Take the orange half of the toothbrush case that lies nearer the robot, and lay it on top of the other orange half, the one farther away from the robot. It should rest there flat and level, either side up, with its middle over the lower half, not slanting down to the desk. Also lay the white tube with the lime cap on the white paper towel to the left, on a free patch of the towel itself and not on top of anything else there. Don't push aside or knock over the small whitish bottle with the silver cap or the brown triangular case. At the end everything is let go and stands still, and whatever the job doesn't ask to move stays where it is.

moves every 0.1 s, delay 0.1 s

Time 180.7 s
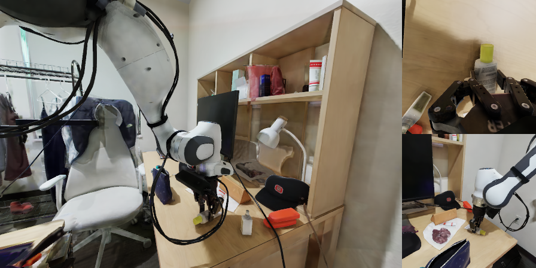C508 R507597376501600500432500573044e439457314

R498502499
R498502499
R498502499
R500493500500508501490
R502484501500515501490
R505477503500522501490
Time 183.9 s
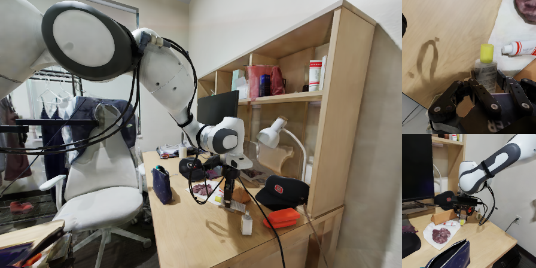C508 R531593391500600499533501594044e446472328

R500486505
R499487504
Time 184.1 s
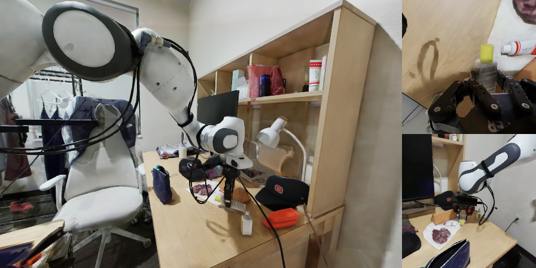C508 R531592392500600499533501594044e446473328

R498490502
R498493499
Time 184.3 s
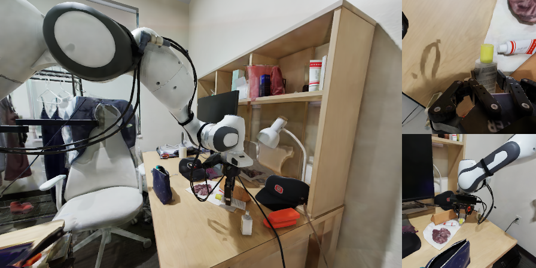C508 R532591393500600499534501594044e446472328

R498495498
R498497497
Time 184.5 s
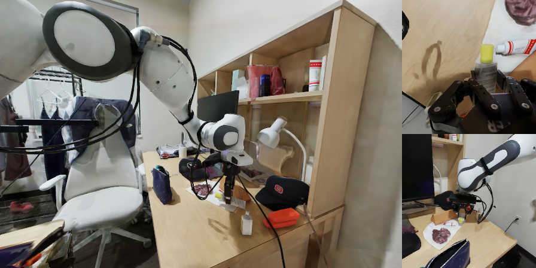C508 R532590393500600500534501594044e446472328

R498499498
R497501498
